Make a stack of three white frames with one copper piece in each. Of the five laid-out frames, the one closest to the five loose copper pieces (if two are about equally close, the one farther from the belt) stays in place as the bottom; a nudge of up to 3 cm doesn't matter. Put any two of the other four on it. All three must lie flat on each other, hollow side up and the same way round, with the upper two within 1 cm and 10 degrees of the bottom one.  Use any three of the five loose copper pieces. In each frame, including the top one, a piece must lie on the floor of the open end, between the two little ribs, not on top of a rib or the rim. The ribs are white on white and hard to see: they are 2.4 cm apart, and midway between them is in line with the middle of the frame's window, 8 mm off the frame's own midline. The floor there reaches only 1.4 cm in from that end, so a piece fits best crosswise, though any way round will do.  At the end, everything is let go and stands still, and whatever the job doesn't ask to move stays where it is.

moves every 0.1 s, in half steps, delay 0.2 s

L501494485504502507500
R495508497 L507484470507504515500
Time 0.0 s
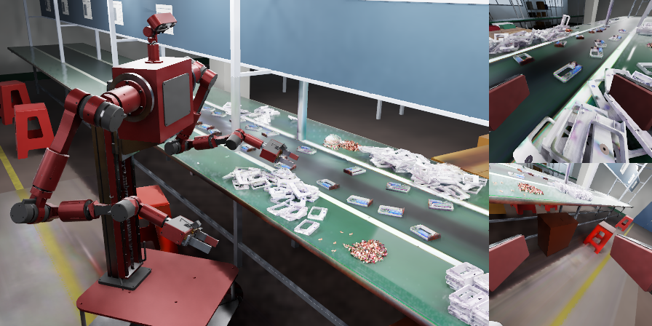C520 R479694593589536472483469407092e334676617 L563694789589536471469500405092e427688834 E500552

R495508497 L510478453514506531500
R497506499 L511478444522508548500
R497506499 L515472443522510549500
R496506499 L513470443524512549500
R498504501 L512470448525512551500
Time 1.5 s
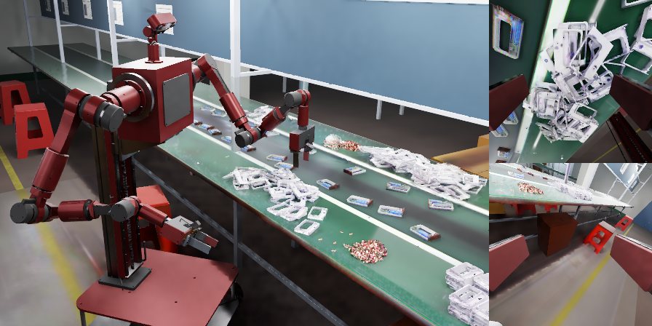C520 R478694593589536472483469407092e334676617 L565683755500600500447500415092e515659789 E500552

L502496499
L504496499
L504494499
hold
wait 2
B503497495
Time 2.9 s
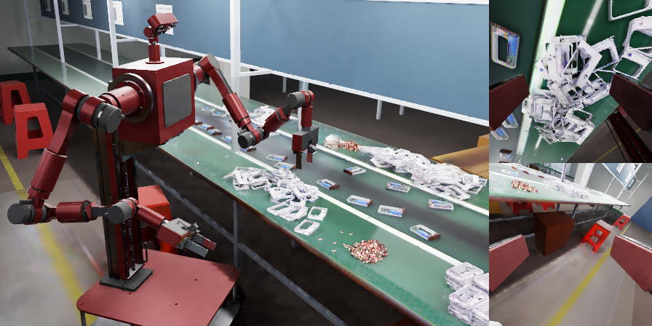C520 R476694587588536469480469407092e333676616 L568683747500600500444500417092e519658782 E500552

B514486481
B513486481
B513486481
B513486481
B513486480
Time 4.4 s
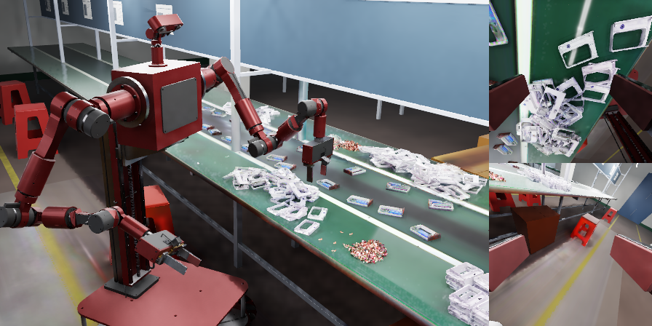C520 R465694562583536458469469410092e326676609 L576683709500600500434500425092e532658750 E500552

B514486481
B514486480
B514486480
B514486480
B513486481
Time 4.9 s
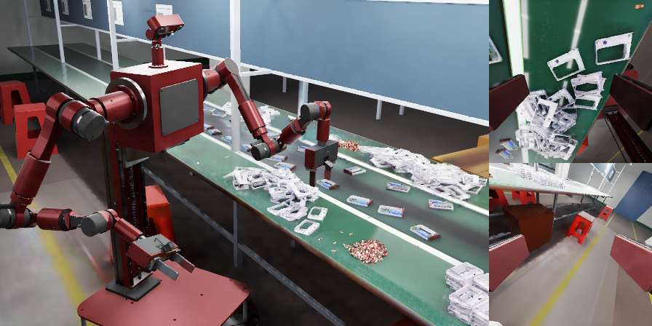C520 R460694555582536455465469412092e324676608 L577683697500600500431500428092e536658739 E500552

B513486481
B513486481
B513486481
B514486481
B514486481
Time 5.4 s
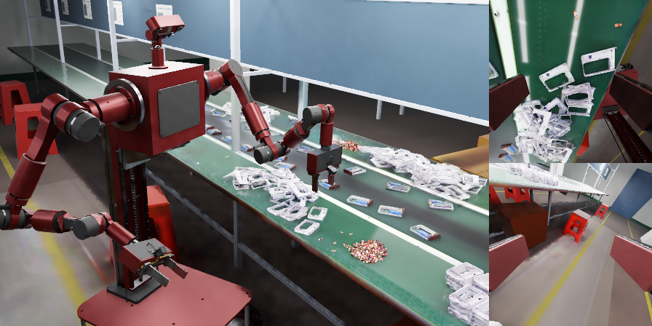C520 R455694547580536451461469413092e321676606 L578683684500600500428500431092e538658728 E500552

B514486481
B514486481
B510490486
B507494491
B503497494
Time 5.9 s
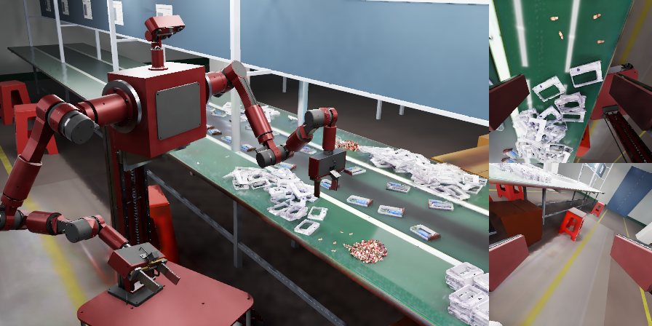C520 R450694540577536448457469415092e318676604 L579683671500600500425500434092e541658717 E500552

hold
hold
hold
hold
hold
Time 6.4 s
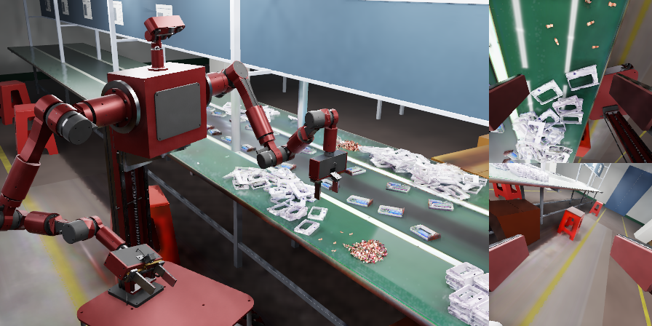C520 R448694538577536447456469416092e318676604 L579683668500600500424500435092e541658714 E500552

L500514490500498500460
L502526479500496500460
L507538461500490500462
L511550446500486500474
L510564434500480500492
L511574426499474498500
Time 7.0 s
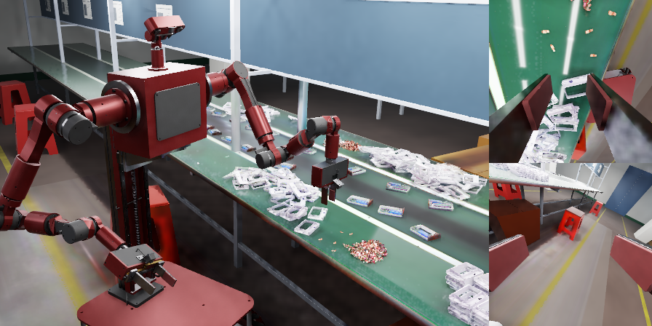C520 R448694538577536447456469416092e317676604 L580689661500600500428500430035e540658712 E500552

L510576431499476498500
L509576440500480500500
L503568463500488500500
L498562484500492500500
L500546497
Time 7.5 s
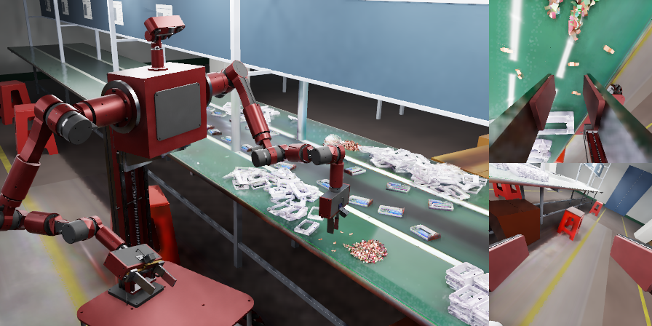C520 R448694538577536447456469416092e317676604 L583709644501600500443500418031e536655704 E500552

L503528505
L503512505
hold
hold
hold
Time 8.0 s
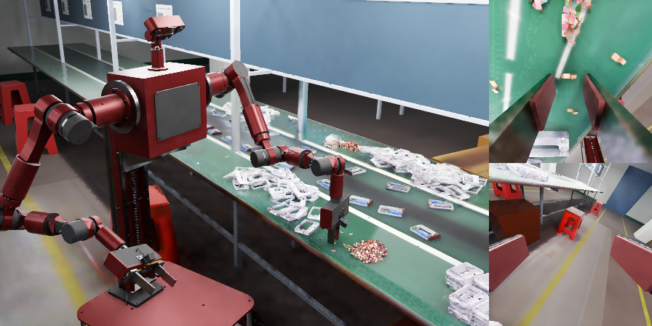C520 R448694538577536447456469416092e317676604 L583717642501600499446500416031e535655704 E500552

L500506500
L500512500
L500510500
L502508499
L500504500
hold
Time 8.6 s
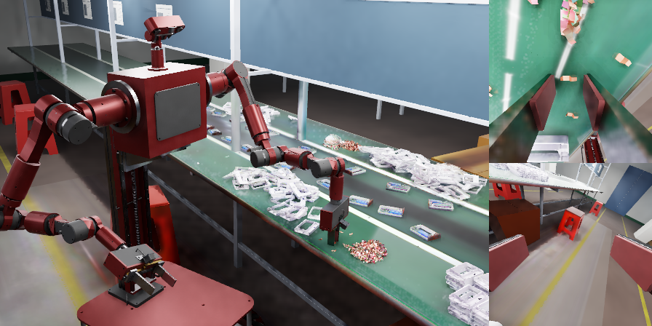C520 R448694538577536447456469416092e317676604 L583719642501600499446500416031e535655704 E500552

hold
hold
L500500500500500500481
L500500500500500500481
L500500500500500500494
hold
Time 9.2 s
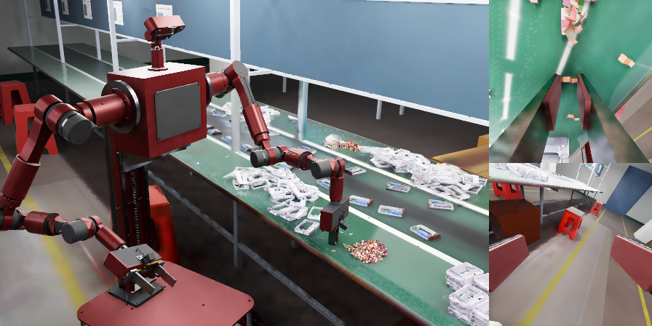C520 R448694538577536447456469416092e317676604 L583719643501600499446500416017e535655704 E500552

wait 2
L499478498500492500506
L497458495500484500500
L470460514500454500500
L447470533500426500500
L441488537500416500500
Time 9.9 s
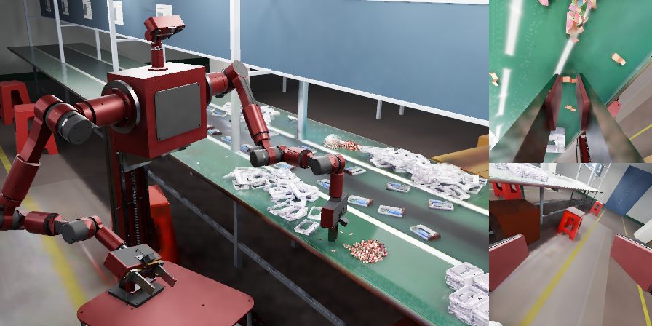C520 R448694538577536447456469416092e317676604 L582714643501600500457500410016e533656703 E500552

L440500540501412502500
L443502538501412502500
L445502537501412502500
L441502537498412501500
L436504541500414500500
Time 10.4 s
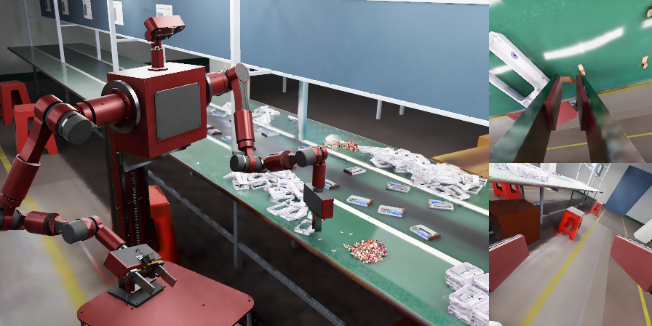C520 R448694538577536447456469416092e317676604 L568711653501600501538500408016e513665701 E500552

L449514532500438500500
L463524521498462501500
L482524513500482500500
L495522506
L500512503
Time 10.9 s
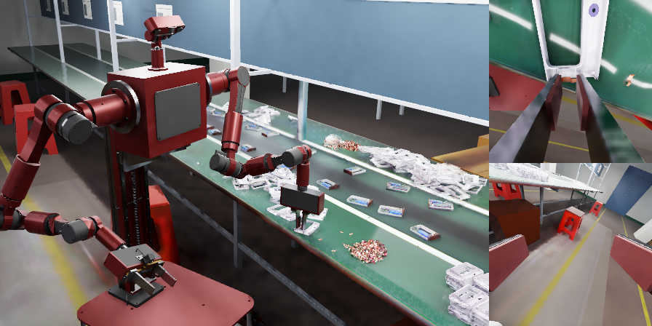C520 R448694538577536447456469416092e317676604 L556714661501600501583500444015e494669699 E500552

hold
hold
hold
L502498499500500500514
L503496498498500501507
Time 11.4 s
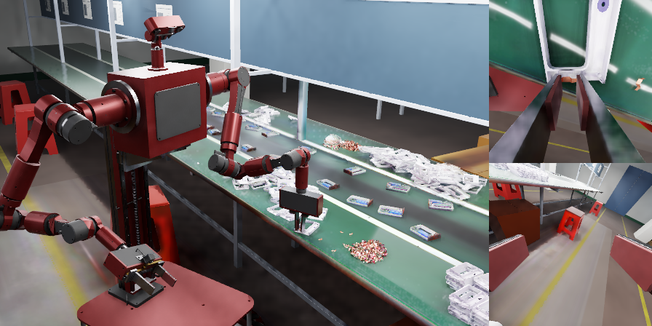C520 R448694538577536447456469416092e317676604 L555716661501600501584500445016e492669700 E500552

hold
hold
hold
hold
L499482498
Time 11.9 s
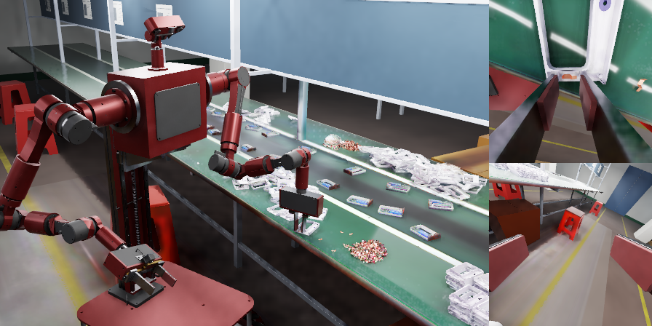C520 R448694538577536447456469416092e317676604 L555716662500600501584500445023e493669700 E500552

L500466497
L517470524500496500488
L534478552500492500488
L549488573502488499500
L559496586502486499500
L562498594500482500500
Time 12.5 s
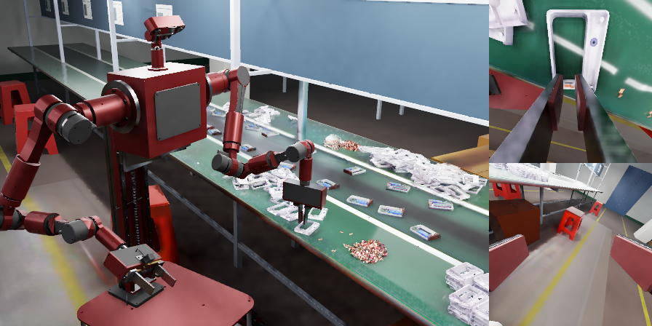C520 R448694538577536447456469416092e317676604 L560710669500600501586500448013e497669700 E500552

L563498595500482500500
L559500586500486500500
L553502578500486500500
L539514561500490500500
L527524545500494500500
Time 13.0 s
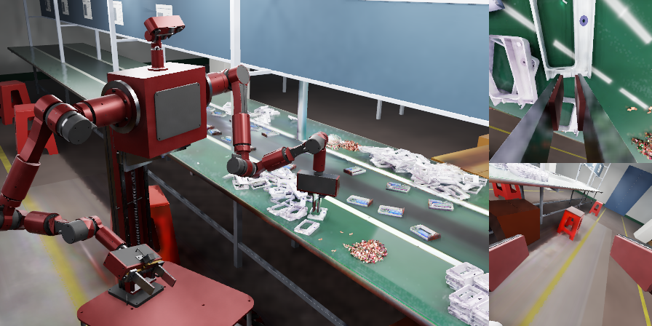C520 R448694538577536447456469416092e317676604 L574710691500600501592501460012e508672708 E500552

L513524525
L503522505
L500514500
hold
hold
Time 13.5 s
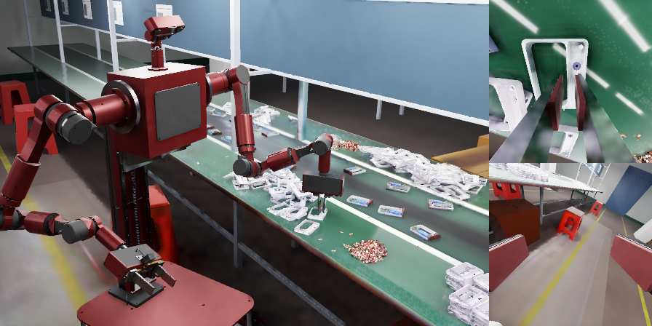C520 R448694538577536447456469416092e317676604 L581715701500600501594500466012e512674714 E500552

hold
L498504497
L497512495
L498512497
L497510500
L497504500
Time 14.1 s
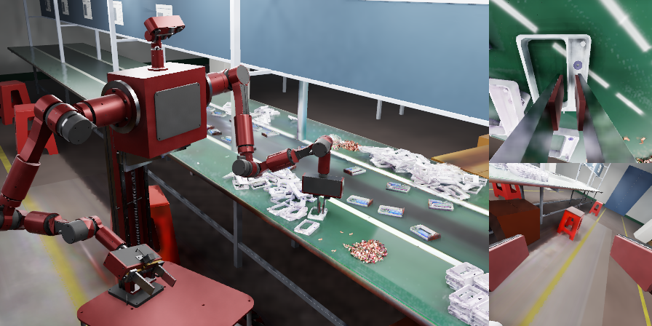C520 R448694538577536447456469416092e317676604 L581717700500600501594500466012e511675714 E500552

L500500500
hold
hold
L500500500500500500488
L500500500500500500488
hold
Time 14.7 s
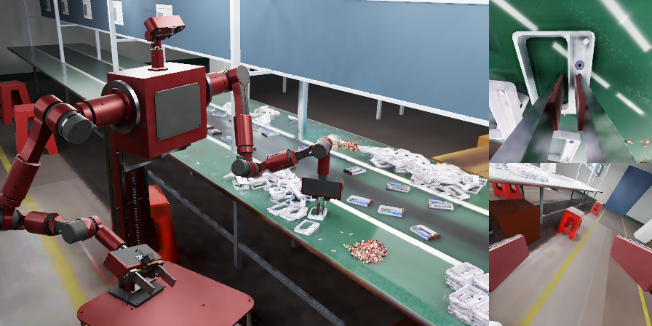C520 R448694538577536447456469416092e317676604 L581718700500600501594500466007e510675714 E500552

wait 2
L502480499
L503462498
L500460493
L495462486500502500500
L479478461500508500500
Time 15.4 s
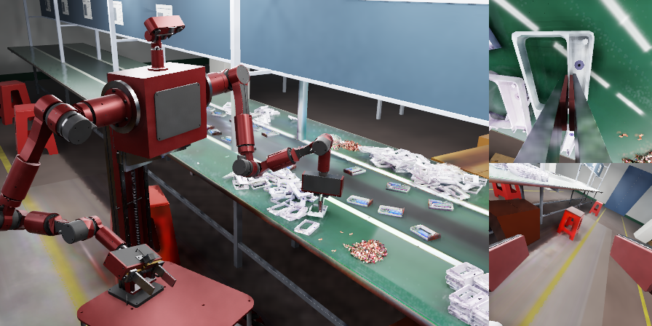C520 R448694538577536447456469416092e317676604 L580714700499600501594501466001e511674713 E500552

L468494437500512500500
L458500417500518500500
L450500403500524500500
L455502409500520500500
L462506419498516501500
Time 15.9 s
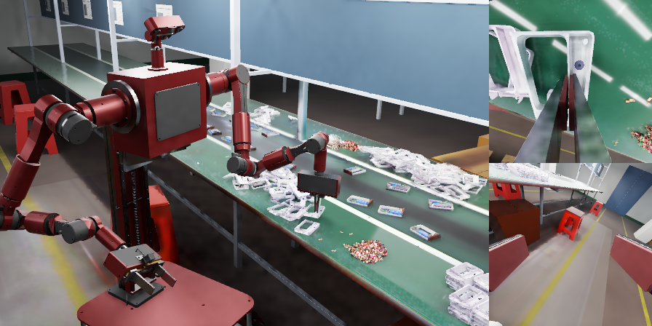C520 R448694538577536447456469416092e317676604 L573709684500600501589500455001e507670706 E500552

L475516447500510500500
L482524468500506500500
L492524489
L502520503
L502510503
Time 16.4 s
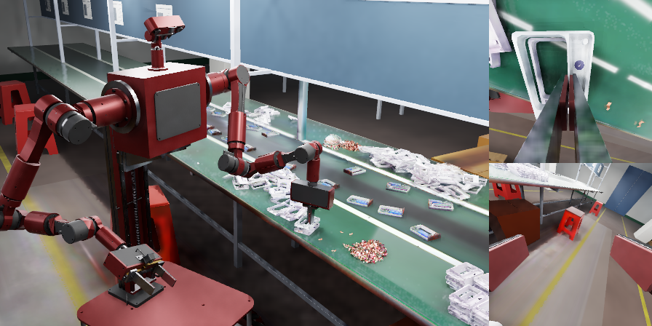C520 R448694538577536447456469416092e317676604 L566713669500600501584500445001e501668700 E500552

hold
hold
hold
L503498500500500500514
L502496499500500500511
L505482497
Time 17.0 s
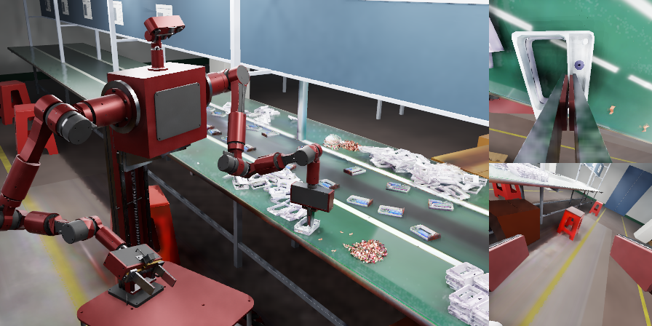C520 R448694538577536447456469416092e317676604 L566715669500600501584500445001e501669701 E500552

L507468495
L540474487500492500500
L572486481500486500500
L597494475500482500517
L611498470500476500517
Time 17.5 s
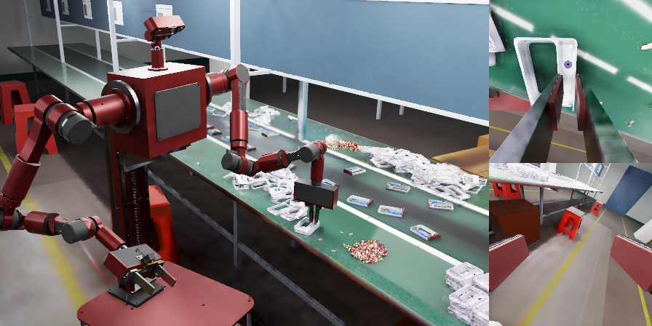C520 R448694538577536447456469416092e317676604 L571711667499600501586501448012e507665699 E500552

L593512476499482498500
L570524482499488498500
L534530493500494500500
L505534504
L500518503
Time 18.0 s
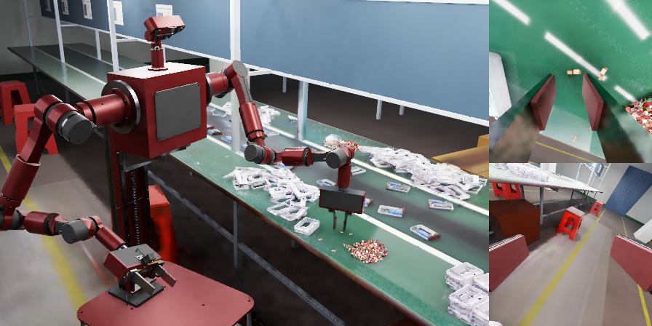C520 R448694538577536447456469416092e317676604 L593715661499600501593501463029e526655698 E500552

hold
hold
hold
L502502499
L503506498
L500508500
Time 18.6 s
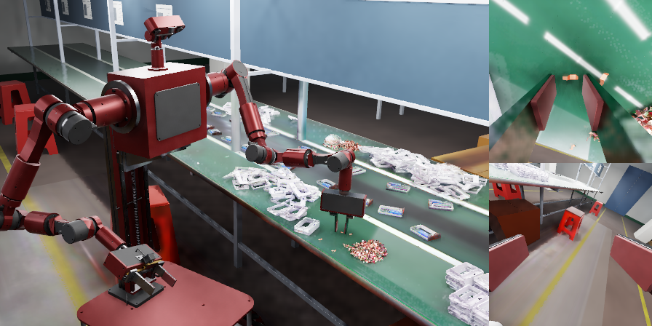C520 R448694538577536447456469416092e317676604 L594718661499600501593501463029e527655699 E500552

L497510502
L498506501
hold
hold
hold
